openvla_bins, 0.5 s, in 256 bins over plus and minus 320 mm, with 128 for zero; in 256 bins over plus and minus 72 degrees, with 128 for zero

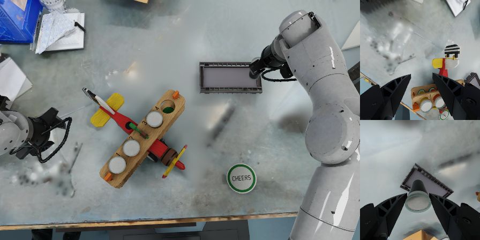R 263 -183 976, -14 14 98, -82 53 -20, 52. L -346 42 825, 10 10 99, 59 -81 2, 59. Camera 1026, 0 -34 -94

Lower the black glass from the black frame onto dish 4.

37 143 78 127 103 73 31 128 128 128 128 128 128 169
